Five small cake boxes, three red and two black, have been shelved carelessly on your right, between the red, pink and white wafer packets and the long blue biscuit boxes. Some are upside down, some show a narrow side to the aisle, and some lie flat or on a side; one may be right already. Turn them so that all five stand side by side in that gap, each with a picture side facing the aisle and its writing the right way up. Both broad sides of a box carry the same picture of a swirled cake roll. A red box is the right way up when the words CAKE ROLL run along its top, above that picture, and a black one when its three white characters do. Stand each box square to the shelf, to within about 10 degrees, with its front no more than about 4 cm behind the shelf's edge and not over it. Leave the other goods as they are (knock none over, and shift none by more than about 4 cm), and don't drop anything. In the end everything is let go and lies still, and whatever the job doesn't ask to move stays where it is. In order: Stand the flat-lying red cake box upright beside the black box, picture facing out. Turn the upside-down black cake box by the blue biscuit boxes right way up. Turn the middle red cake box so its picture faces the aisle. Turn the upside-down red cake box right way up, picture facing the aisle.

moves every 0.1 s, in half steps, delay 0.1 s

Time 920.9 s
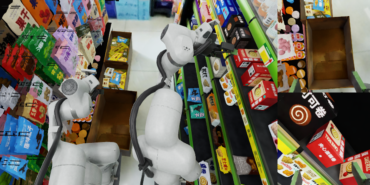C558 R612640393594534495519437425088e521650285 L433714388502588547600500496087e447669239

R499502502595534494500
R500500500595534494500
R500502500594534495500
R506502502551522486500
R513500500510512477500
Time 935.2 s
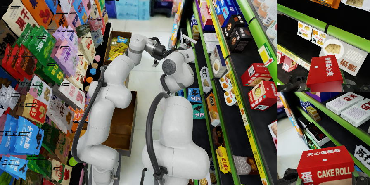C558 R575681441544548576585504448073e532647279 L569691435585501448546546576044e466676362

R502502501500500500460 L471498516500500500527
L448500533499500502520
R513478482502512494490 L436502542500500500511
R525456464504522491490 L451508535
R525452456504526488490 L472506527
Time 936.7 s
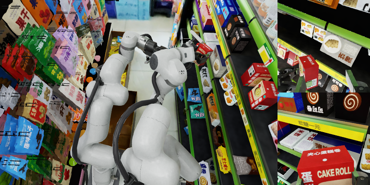C558 R593654417586527544547496412073e509659276 L556691443585501448546546576072e461681367

R529456459506526489490
R525456461504524488490
R521458463503522490490
R527456458504526491490
R526454459504524491490
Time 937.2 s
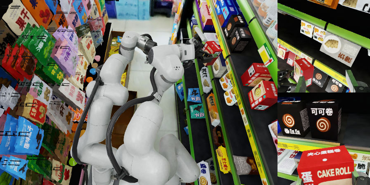C558 R600644407595518526527496404073e503662280 L556691443585501448546546576072e461681367

R522458464503524490490
R522458461506524489490
R522458461506522489490
R510478480502512494490
R508484483501510496490
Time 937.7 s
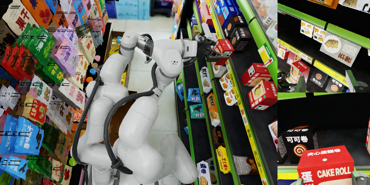C558 R606635399599509509509498400073e499665286 L556691443585501448546546576072e461681367

R507480480501510496490
R511476478502512494490
R509482484502510497490
R504488488502508497490
R501488488501506498490
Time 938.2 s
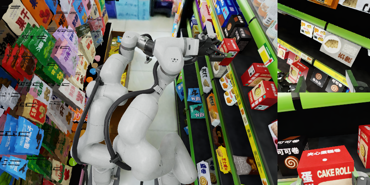C558 R608631395600505501501499400073e498665290 L556691443585501448546546576072e461681367

R504490488501506498490
R504488488501506498490
R503488490501506496490
R502492491
R499496494
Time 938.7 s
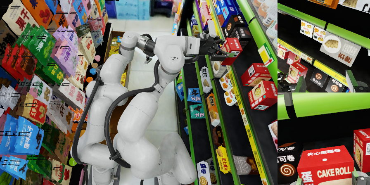C558 R609628393600503496496500400073e498665292 L556691443585501448546546576072e461681367

R498500496
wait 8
R525502496500502500490
R553504493500504497490
R572502497
R565500504
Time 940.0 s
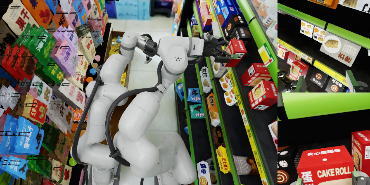C558 R619629391600502494494500400073e499664294 L556691443585501448546546576072e461681367

R536496502
R527496500
R529498502
R536500502
R528498503
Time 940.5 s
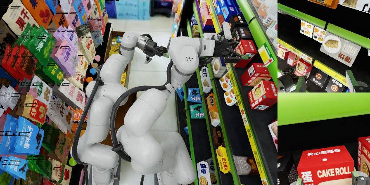C558 R628629390600502494494500400073e501662297 L556691443585501448546546576072e461681367

R518498503
R513502502
R515506504
R515508504
R513506502
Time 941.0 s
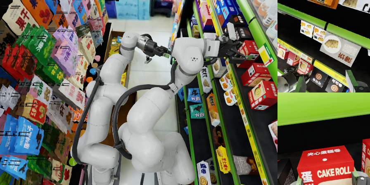C558 R630630390600502494494500400073e503661298 L556691443585501448546546576072e461681367

R510504503
R506502502500498500515
R503502502500498500515
R502502501500498500515
R500500503500500500508
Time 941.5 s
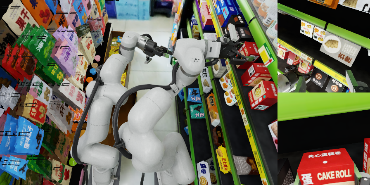C558 R631631390600502495495500400088e503661298 L556691443585501448546546576072e461681367

hold
hold
hold
hold
hold
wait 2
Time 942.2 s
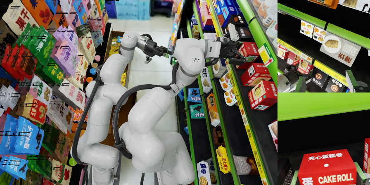C558 R631631390600502495495500400088e502661297 L556691443585501448546546576072e461681367

hold
R470498503
R440496503
R444498501
R448500499
R450502503
R450500503
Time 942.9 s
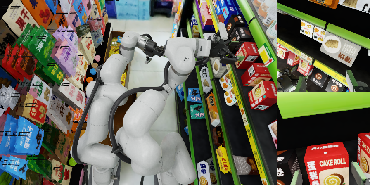C558 R617630392600502495495500400088e500663296 L556691443585501448546546576072e461681367

R464504525
R488508556
R493504560500500500500
R495502556
R498508559
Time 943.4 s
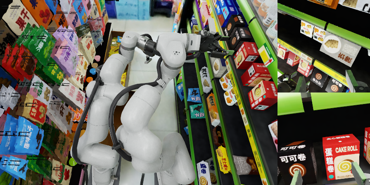C558 R613631405600501496496500400088e502662302 L556691443585501448546546576072e461681367

R504510568500498500500
R507504568
R504504568
R502506567
R504506568
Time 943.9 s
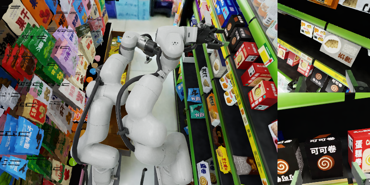C558 R614633421600501496496500400088e507661313 L556691443585501448546546576072e461681367

R504506568500500497500
R500506563
R501504538
R500504530
R500504530
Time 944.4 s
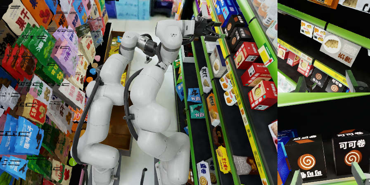C558 R614634433600499497497500400088e512662325 L556691443585501448546546576072e461681367

R500506533
R502504527
R500504520
R498502516
R499504514500498500500
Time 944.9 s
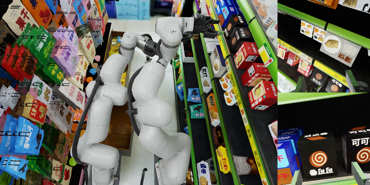C558 R615635440600500497497500400088e514663331 L556691443585501448546546576072e461681367

R499502514
R500504517
R501504516
R501502508
hold
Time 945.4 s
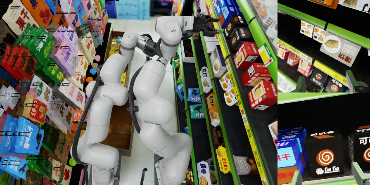C558 R615635443600499498498501400088e515663333 L556691443585501448546546576072e461681367

hold
hold
hold
hold
hold
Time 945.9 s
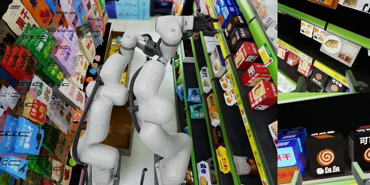C558 R615635443600500498498500400088e515663333 L556691443585501448546546576072e461681367

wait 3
R522506497
R545512494
R538508499
R532502504
R526498502
R533500502
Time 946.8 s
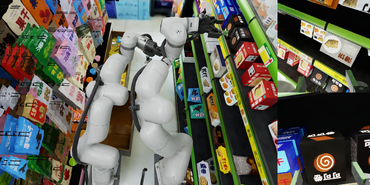C558 R624637442600500497497500400088e517663334 L556691443585501448546546576072e461681367

R532500504
R520500503
R518502503
R518502503
R516500505
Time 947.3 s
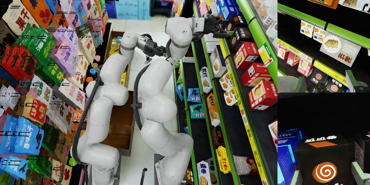C558 R629637442600500497497500400088e519663335 L556691443585501448546546576072e461681367

R515500504
R512500504
R509500504498500499460
R508500503498500499460
R505498504500500500460
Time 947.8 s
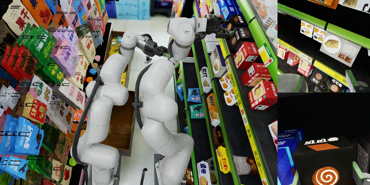C558 R632638442600499497497499400074e520663336 L556691443585501448546546576072e461681367

R503498502500498500460
R500498503500498500460
R500498503500500500460
R502498501500500500460
hold
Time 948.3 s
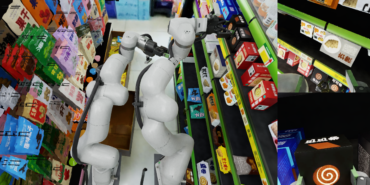C558 R632637442600500497497499400072e520662336 L556691443585501448546546576072e461681367

hold
hold
R489486502
R479474502
R457478500
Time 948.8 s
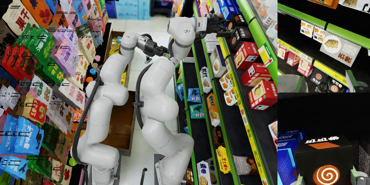C558 R630634443600499498498499400072e520662336 L556691443585501448546546576072e461681367

R450494500
R451502498
R475500496
R482498497
R481498498
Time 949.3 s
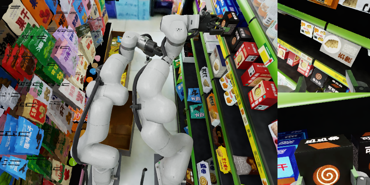C558 R621633443600499498498499400072e518663334 L556691443585501448546546576072e461681367

R473500500
R478500496
R485500496
R487498498
R484500498
